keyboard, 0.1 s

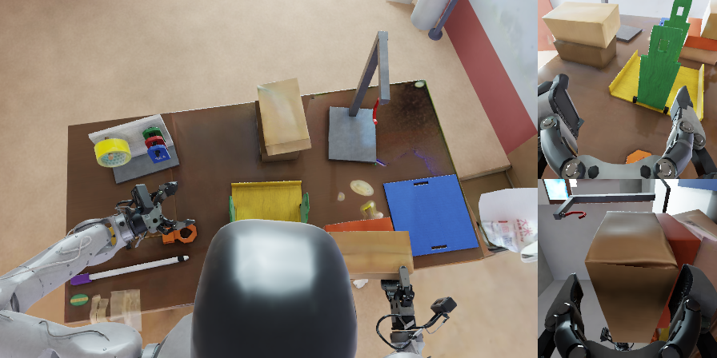R 344 1094 163, -3 0 100, 0 100 0, 98. L -206 1054 332, 89 6 45, 45 0 -89, 99. Camera 1224, 1 93 35, 100 -1 0

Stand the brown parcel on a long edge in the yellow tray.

R> r1 x3
